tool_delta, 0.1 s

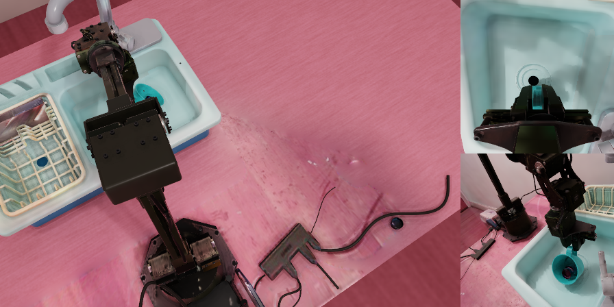R -192 626 392, -2 100 -3, -60 2 80, 12. Camera 723, 0 91 41, 100 0 0

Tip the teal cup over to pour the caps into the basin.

R495496493500520499488
